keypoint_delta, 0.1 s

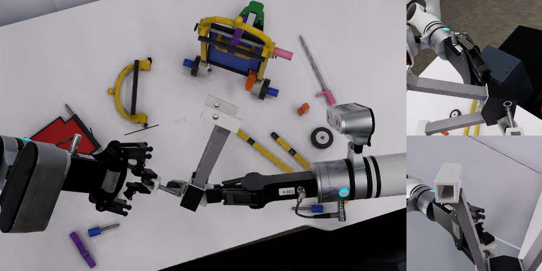R 17 700 104, -99 10 -9, 5 90 44, 14. L -81 678 118, 74 67 1, -37 42 -83, 16. Camera 978, 0 97 26, 100 0 0

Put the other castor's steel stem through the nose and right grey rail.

R500500500501512506499488494 L504500498505493514493507486
